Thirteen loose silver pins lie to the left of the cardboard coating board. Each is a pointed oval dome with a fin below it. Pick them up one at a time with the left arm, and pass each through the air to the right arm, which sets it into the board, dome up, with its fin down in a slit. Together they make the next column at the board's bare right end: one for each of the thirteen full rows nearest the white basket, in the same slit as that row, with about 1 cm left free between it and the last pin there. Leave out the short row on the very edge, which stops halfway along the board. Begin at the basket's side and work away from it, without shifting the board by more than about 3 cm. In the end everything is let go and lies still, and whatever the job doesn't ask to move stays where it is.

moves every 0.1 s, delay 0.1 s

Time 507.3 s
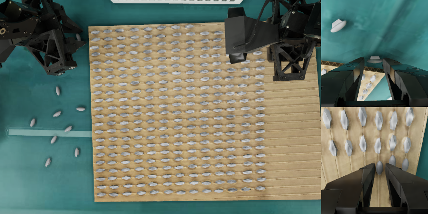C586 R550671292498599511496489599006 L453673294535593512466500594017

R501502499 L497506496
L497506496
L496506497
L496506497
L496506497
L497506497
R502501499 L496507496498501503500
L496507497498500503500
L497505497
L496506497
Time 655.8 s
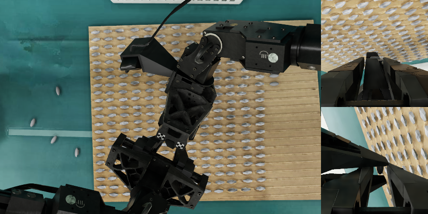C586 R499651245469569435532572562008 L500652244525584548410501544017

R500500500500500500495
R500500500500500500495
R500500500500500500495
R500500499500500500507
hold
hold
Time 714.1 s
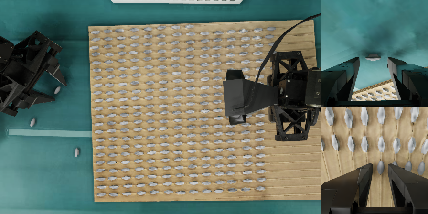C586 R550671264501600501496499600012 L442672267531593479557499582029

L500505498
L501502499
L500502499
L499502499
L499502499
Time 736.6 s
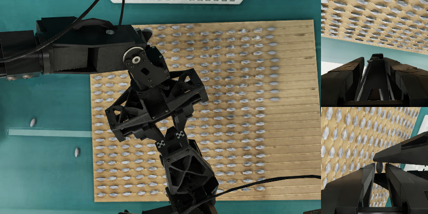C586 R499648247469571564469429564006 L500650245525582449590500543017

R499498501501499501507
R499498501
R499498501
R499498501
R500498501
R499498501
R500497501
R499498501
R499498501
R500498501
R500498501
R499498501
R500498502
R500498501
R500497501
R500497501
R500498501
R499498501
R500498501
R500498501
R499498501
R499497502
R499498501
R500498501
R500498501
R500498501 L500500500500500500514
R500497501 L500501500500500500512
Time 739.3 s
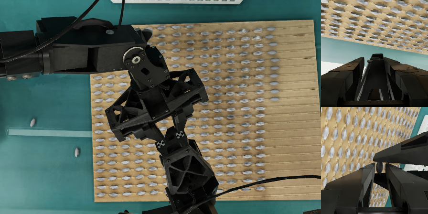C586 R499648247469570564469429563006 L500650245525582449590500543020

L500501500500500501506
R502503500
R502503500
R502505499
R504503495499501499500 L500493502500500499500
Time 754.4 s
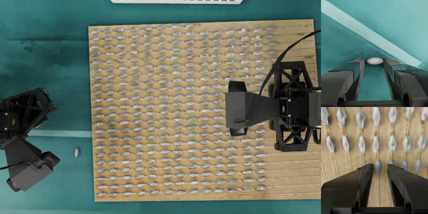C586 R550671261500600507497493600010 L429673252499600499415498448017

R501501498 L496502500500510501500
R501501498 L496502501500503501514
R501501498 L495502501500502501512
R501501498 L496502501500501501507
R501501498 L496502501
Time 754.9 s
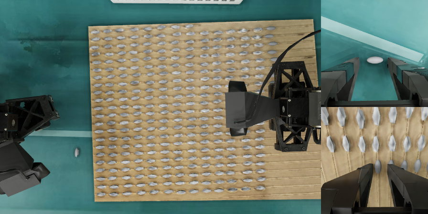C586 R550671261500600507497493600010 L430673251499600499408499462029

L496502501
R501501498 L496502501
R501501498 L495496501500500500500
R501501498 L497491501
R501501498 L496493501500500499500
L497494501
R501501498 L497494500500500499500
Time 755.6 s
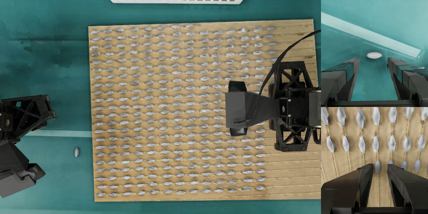C586 R550671261500600507497493600010 L429671251501600499407500462029

R501501498 L497497500500479500500
R501501498 L498499500500459500500
R501501498 L497501501499448501500
R501501498 L497501501499447501500
R501501498 L498501501499446501500
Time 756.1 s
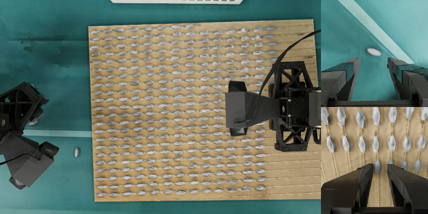C586 R550671261500600507497493600010 L429669251502600499438501422029

R501502499 L498501501500446501500
R501501498 L499501501500446501500
L499501501500446501500
L498502501499446501500
R500501498 L498502501499446501500
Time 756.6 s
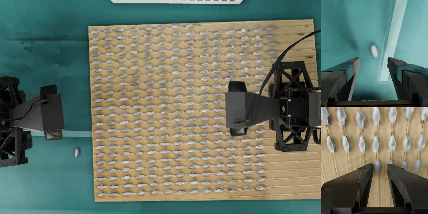C586 R550671261500600507497493600010 L428669251501600499522499402029

L498502502500446501500
R501501498 L498502502500446501500
R501501498 L498502502500447501500
R501501499 L498501502500447501500
L498501502500446501500
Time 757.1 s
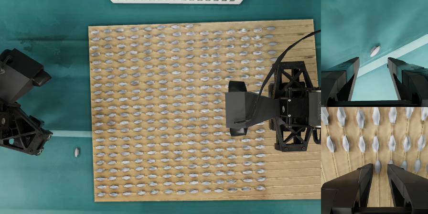C586 R550671261500600507497493600010 L429669250502600499593498464029

L497502502500446501500
R500501498 L498502501499466501500
R501501499 L498502500498486501500
R501501498 L497502501494493500500
L497503502492492500500
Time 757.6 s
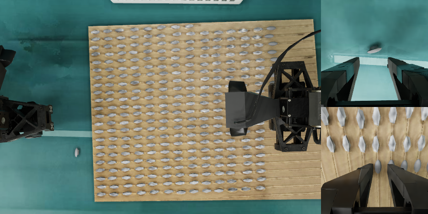C586 R550671261500600507497493600010 L429669250503600496599498512029

R501501499 L495504503489489499500
R501501498 L494504501486487499500
R501501498 L493504501484486498500
L493505500484485498500
L493505499486486498500
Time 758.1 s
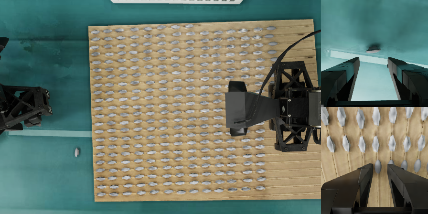C586 R550671261500600507497493600010 L430669251509597479596497527029

R501501499 L493505498487489499500
L493504498491492500500
R501501498 L493504498493494500500
R501501498 L494504497496498501500
L494504497498499502500
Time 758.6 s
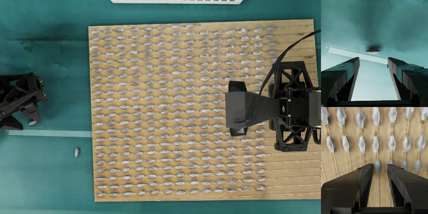C586 R550671261500600507497493600010 L429669251517593467592497540029

R501501498 L496502497
L498501498500501501500
R501501498 L498501498
R501501498 L497501499
R501501498 L498501499
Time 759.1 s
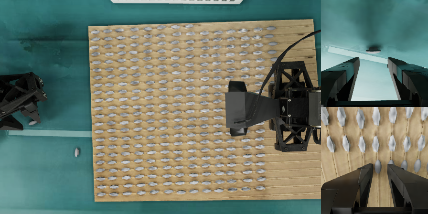C586 R550671261500600507497493600010 L430669251518593467591497540029

R501501498 L498501499
R501501498 L497502498
R501501498 L497502498
R501501499 L498501499
R501501498 L497502498
R501501498 L497502499
R501501498 L497502499
R501501498 L497502498
R501501499 L498501499
L498501499
R501501498 L497502499
L497502499
R501501498 L497502498
R501501498 L497502498
L497501499
R500501498 L497502499
R501501498 L497502498
R501501498 L498502499
R501501498 L498502499
R501501498 L497502498
R501501498 L497502499
R501501498 L497502499
R501501498 L498503498499502501500
R500501498 L497504498499503502500
R501501498 L496507497498503503500
R501501498 L497509497498502503500
R501501498 L498507499
R501501498 L499507499
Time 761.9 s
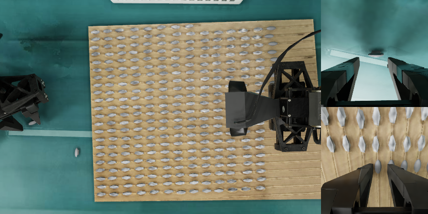C586 R550671261500600507497493600010 L429671250515593466592499539029

R501501498 L498508499499502502500
R501502498 L497507498499502502500
R501501498 L497506498
R500501498 L497505498
R500501498 L497505498
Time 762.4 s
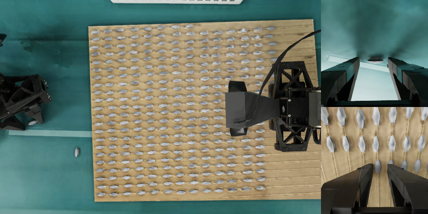C586 R550671261500600507497493600010 L429673251514593465593500538029

R501501498 L497504498
R500501498 L496503498
R501501498 L496503498
R501501498 L496502498
L496503498
R501501498 L496503498
L496502498
L497500498
L498498499499500501500
R501501498 L498499498
L498500498499500501500
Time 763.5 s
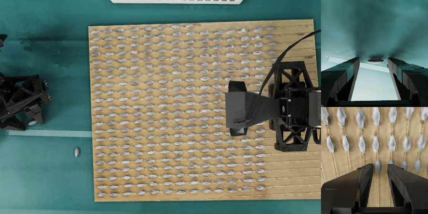C586 R550671261500600507497493600010 L429673250514592465593500537029

R501501499 L497501498
R501501498 L498501498
L498503498498500502500
R501501498 L498505498
R501501498 L497505498
R500501498 L498503499
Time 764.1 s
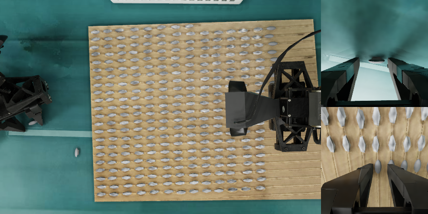C586 R550671261500600507497493600010 L429673250514592464593501538029

L497503499
R501501498 L497503500
R501501498 L497503500
R501501498 L497503499
R501501498 L497503499
R500501498 L497503500
L497503500
R500501498 L497503499
R501501498 L497503500500500502495
R501502498 L497503500500501502495
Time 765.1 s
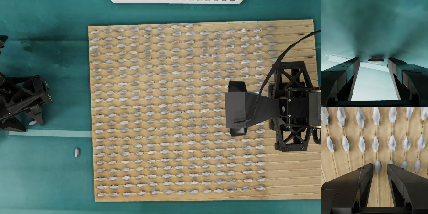C586 R550671261500600507497493600010 L429673250514592464593501538028

R501501498 L497503499500501502494
R501501499 L497503499500501502494
R501501498 L496503499499501502494
R501501498 L495503498499501502494
R501501498 L495503498499501502494
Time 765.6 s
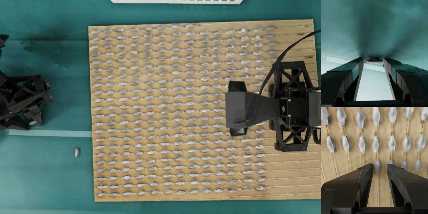C586 R550671261500600507497493600010 L430673250515592464592500538018

R501501498 L495503498499500502494
R501501498 L495503498499500502495
R500501498 L495503498499501502495
L495503498499501502507
L495503498
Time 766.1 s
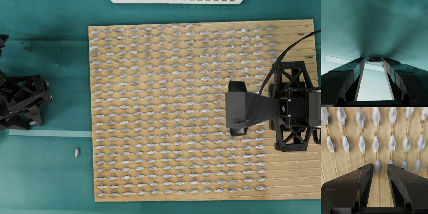C586 R550671261500600507497493600010 L430673250515592464592500538017

R498495499 L496499499
R496490500500499501500 L498494499
R493481497501498502500 L503486499
R490473495503497503500 L510479500
R484473489506495502500 L520480500499500499500
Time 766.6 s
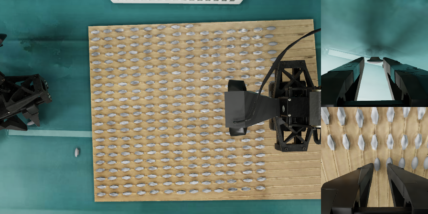C586 R550668261500600508497492600010 L430670250514592463592502539017

R480477484508493501500 L529483499
R475482481510492502505 L537488499
R473485481511492502505 L540492499499500500500
R474488482511492502500 L539494500
R472488483511491502500 L539494500498499499500
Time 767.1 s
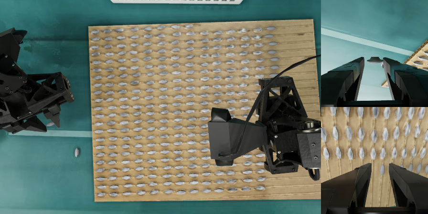C586 R540660255497597523489477597015 L445664249515591462592501539017

R471488485511491503500 L541494500
R472487484511492503500 L541495499
R470487485511492504500 L541494498498500499500
R469486486512492504500 L542493499
R469485487511492504500 L541493500498499499500
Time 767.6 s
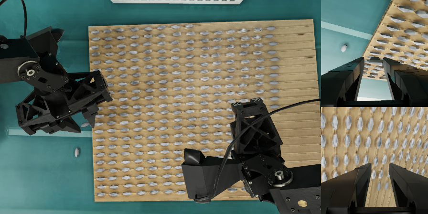C586 R529656250492593537480462591015 L461662249516590460592500539017

R468485488511492504500 L541493499
R467484490511492505500 L543492500499499498500
R467484491511492505500 L542492499
R467484491511492506500 L541492500499499498500
R466483493511492506500 L542492499
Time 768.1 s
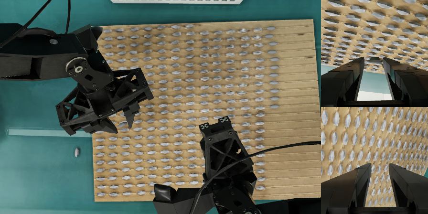C586 R516652247483585550473447580015 L479659249519589459591500541017

R467483494511492506500 L540491499499500498500
R470485494509493505500 L535492499
R474487496508493505500 L530492499499500499500
R478488496507494505500 L525493500
R485489496504496504500 L517494500
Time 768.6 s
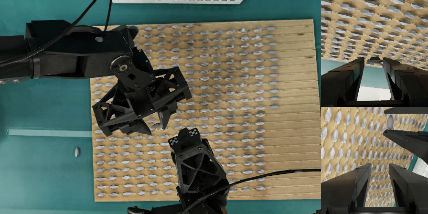C586 R504649246474576560469435569015 L494657249520588457591500542017

R488491498503497503500 L512495500
R489493500502497503500 L510495499500500498500
R489494503502498503500 L510494500
R491493503502499503500 L508494499
R494495503 L505495499
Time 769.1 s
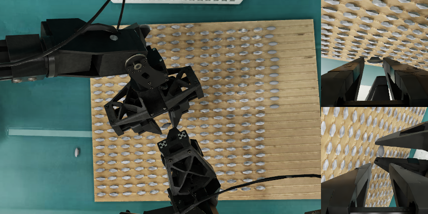C586 R500649246471573562468432566015 L498656249520588457591500542017

R497497504501500501500 L504495499
R498496503 L503496500
R499495503 L502495500
R498494501 L501494501
R499494500 L501494501
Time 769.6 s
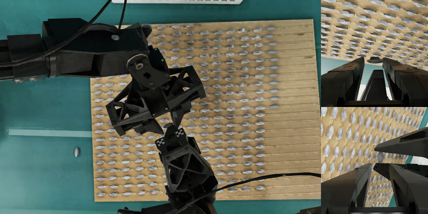C586 R500650247471573562468431565015 L498656249520588457591499542017

R499494500 L501494500
R498493499 L502494500
R498493499 L502495500
R499493499 L502494500
R498492499 L502495500
R498493499 L502494500
R498493499 L501495500
R498492499 L502495500
R498492499 L502495501
R498493499 L501496500
R498492499 L502496501
R498493499 L501496500
R498492499 L502496500
R498493499 L502496500
R499492499 L501496501
R499493499 L501495501
R498492500 L501496500
R499493500 L502496500
R499493499 L501496501
R499493499 L501496501
R499493500 L501495500
R498493500 L501496501
R498493499 L502496500
R499493499 L502496501
R499494499 L501495501
R499494499 L501496500
R499495499 L501496500
R499496499 L501496500
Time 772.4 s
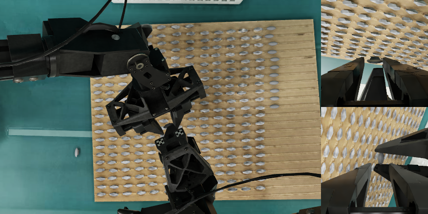C586 R500650247471572563468431565015 L498655249520588457591500542017

R500501499499500500500 L501497499499500499500
R501502498 L502494496497500498500
R501502498 L503493493496500497500
R501502498 L503493493496500497500
R501501498 L503492493496501497500
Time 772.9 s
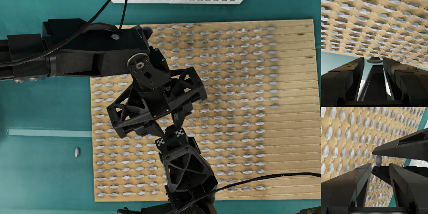C586 R499650247471572563469431565015 L499654247522586454590500543017

R501502499 L503493493496501497500
R501501499 L503492493496501497500
R501501499 L502493494496500498500
R501502499 L502494496
R501502499 L501496498
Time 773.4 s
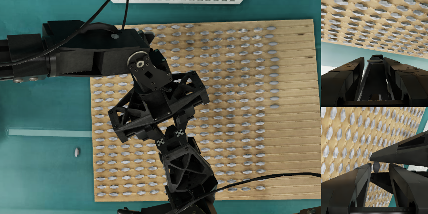C586 R499650247471572563469431565015 L500652245524583449591500542017

R501502499 L501496498
L501496499
R501502499 L501496500
L501496499
R501502499 L501497500
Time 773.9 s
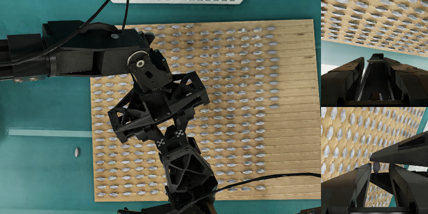C586 R499650247471572562469431565015 L500652244524582449591500542017

L501497501
L501498501
L501497501
L501498501
hold
L501497501
L500498501
L500498501
hold
hold
hold
hold
L501498501
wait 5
R500500500499499499500 L499500501501500500500
R501501500 L499500502
R501502499 L499501502502500501500
R501503499 L499502503
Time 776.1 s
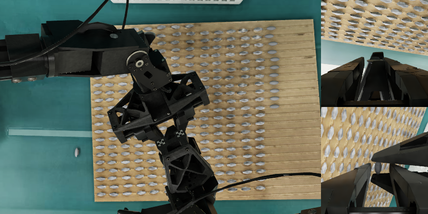C586 R500650247471573562469432566016 L500652244524583449591499541017

R500502500500499499495 L499502501
R501501500500500499495 L499503501
R501502501500500499494 L499503501
R501502501500500499495 L499503501
R501502501500500499495 L499503500
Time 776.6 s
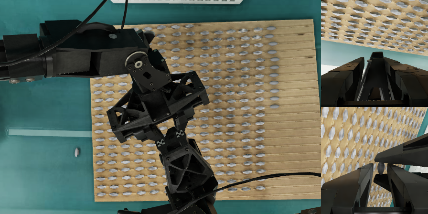C586 R500650247471573562468432566009 L500651244524583450591499541017

R501501501500500499495 L500503501
R502502500500500499495 L499503501
R501502500500500499495 L499503501
R501502500500500499495 L500503501
R501503500500500499507 L499503500
R501502500 L499504501
R502503500 L499504501
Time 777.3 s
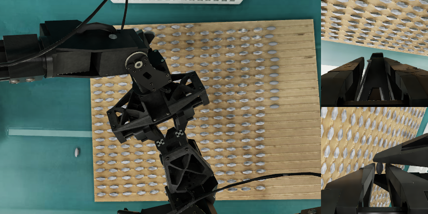C586 R499650247470573562468431566006 L500651244524583450591499541017

R501502500 L499504500
R501502500 L499503501
R502503500 L500503501
R502503500 L499504501
R501502500 L499503501
R501502499 L499503501
R502502500 L499503500
R501502500 L500503501
R501502500 L499504501
R501502500 L499503500
R502502499 L500503501
R502502500 L500503501
R501502500 L499503501
R502502500 L499503501
R501502500 L499503501
R502503500 L499503501500499501514
R501502500 L500503501500499501512
R501502500 L499505501500499502506
L498506501
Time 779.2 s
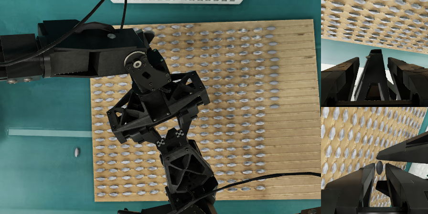C586 R500650247471573561468432566006 L500650244525583450591498542029

L498506500
L498507501
R501493499 L498503502500500501500
R500485495500499502500 L498500503
R507483490499500501500 L496498504501503501500
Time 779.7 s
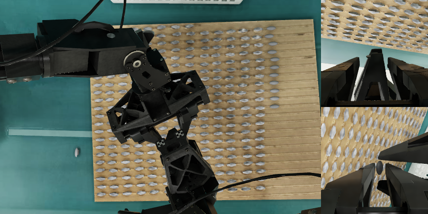C586 R500650246471573562467432566006 L501650245526583450590498542029

R514482488498501500500 L493499505501504502500
R523488488494503499500 L490504503501508503500
R530495489492505497500 L488511502501512504500
R535503496489508497500 L485514498501516504500
R538508500487509496500 L484517495501518504500
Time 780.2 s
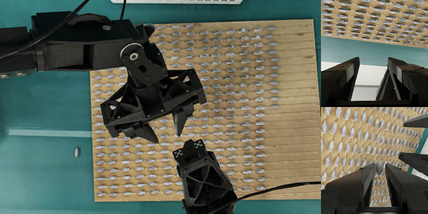C586 R508647242475578557468438571006 L497647245521583448594497533029

R530508502489507497500 L486517495501514505500
R531510504489508497500 L486517495502515505500
R534512507487510497500 L484517494502517504500
R529510508489509497500 L486517494502515504500
R530510510488509497500 L485518494501516504500
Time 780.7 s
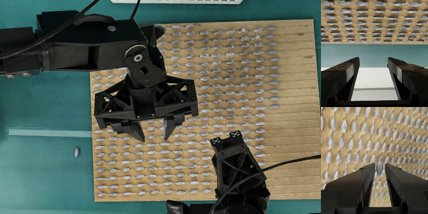C586 R524653241487589543473455585006 L491649244508585448599497510029

R534514511486509497500 L483518494502518504500
R527511511488507498500 L486517495502515504500
R527512515488508498500 L485517495502516504500
R530514517486509497500 L483517495502518504500
R525512516489508497500 L485516495501515504500
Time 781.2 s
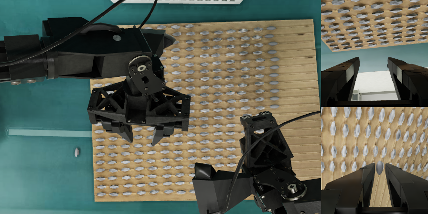C586 R536657245493596529480471594006 L487651243498586449599496489029

R524513519488508498500 L483518495501516505500
R527515520486509498500 L479520495502519505500
R521512518489508499500 L481519495502515505500
R519512517491508499500 L481519494502516505500
R518513515490506499500 L477521495502519506500
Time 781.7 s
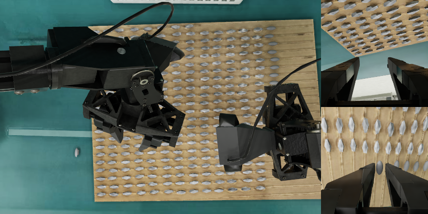C586 R546662252498599512490488599006 L482653242487588453594496467029

R516516514491506499500 L474518494502522505500
R513517512494506498500 L473516494502523504500
R508514506497504498500 L474516495503523503500
R505511502498502498500 L474516495503523503500
R504508502 L474515495503523503500
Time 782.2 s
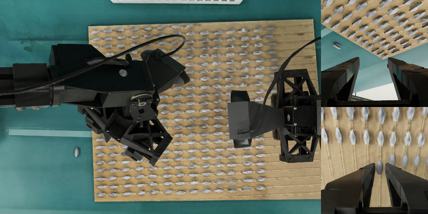C586 R550667256499600503495497600006 L475656241475589462580496440029

R504507502 L474515496503523503500
R502504502499501499500 L474515496503523503500
R500502501499501500500 L475514497503523502500
R501502501 L474514497503523502500
R501502501 L474514497503523502500
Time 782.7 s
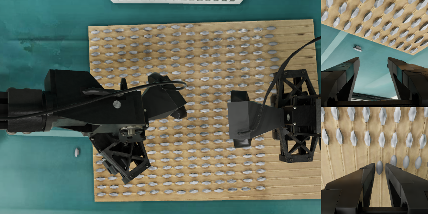C586 R550667256498600503495497600006 L467659239467591475556497417029

R501502501 L474514497503523502500
R501502501 L474514497503523502500
R501502502 L475514497502523502500
R501502501 L475514498502523502500
R502502501 L475514498502523502500
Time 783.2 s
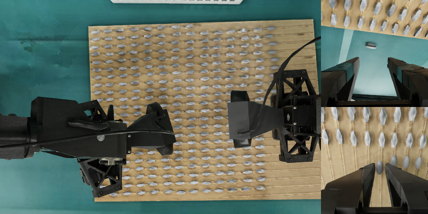C586 R550667256498600503495497600006 L458662237463592489522498403029

R501502502 L475514499503523502500
R501502501 L478515499503520502500
R501502501 L479515500502517502500
R501502501 L483517501502511503500
R501502501 L485518503502507504500
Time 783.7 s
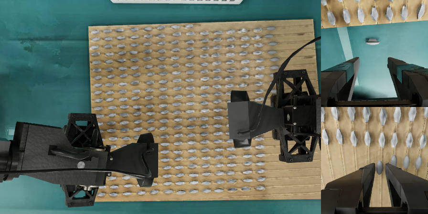C586 R550667256498600503495497600006 L453665236465594499498498400029

R501501501 L487518503502506505500
R501502502 L487517503502504506500
R501502502 L487517503503504506500
R500502501 L487517503503503506500
R501502501 L488515503502502506500
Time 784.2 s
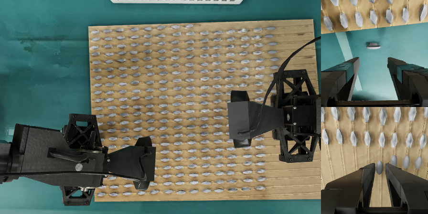C586 R550667256498600503495497600006 L452668236466594501494499400029

R502502501 L489513503502502506500
R501502501 L490510502502502505500
L493507503502501504500
R501502501 L494506503501501503500
R501502502 L494507503502501503500
R501502501 L494507503502501503500
R501502501 L494507503502502503500
L493506502501501504500
R501502501 L493506503501501504500
R501502502 L494507503502501503500
R501502501 L494507503502501503500
R501502501 L494507503502501503500
R501502501 L493507503502502504500
R501502501 L493507503502501504500
R501502501 L494507503502502503500
R501502501 L494507503502502503500
L494507503502502503500
R501502502 L494506503502501504500
R501502502 L493507503502501504500
R501502502 L493507503502502503500
R501502502 L494507502501501503500
R501502502 L493507503501502504500
R501502501 L493507503502501504500
